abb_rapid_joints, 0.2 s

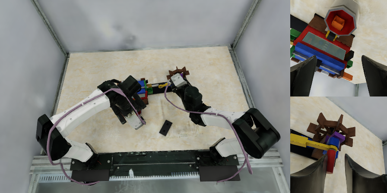R joints 35 77 26 41 24 -28, 359 -164 157, 97 17 -16, 23 -83 51, 31. L joints -48 80 73 -68 1 100, 230 108 171, 17 -20 -97, -52 82 -26, 79. Camera -194 7 963, 51 2 -86, -2 -100 -4
T_ROB_R: MoveAbsJ [34.8,76.7,25.9,40.5,24.3,-28.4], vmax, fine, tool0;
T_ROB_R: g_MoveTo 31.0;
T_ROB_L: MoveAbsJ [-47.5,80.4,72.7,-67.8,0.6,99.9], vmax, fine, tool0;
T_ROB_L: g_MoveTo 79.4;

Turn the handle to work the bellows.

T_ROB_R: MoveAbsJ [31.1,74.8,25.6,33.8,17.5,-14.9], vmax, fine, tool0;
T_ROB_R: g_MoveTo 30.7;
T_ROB_L: g_MoveTo 79.5;
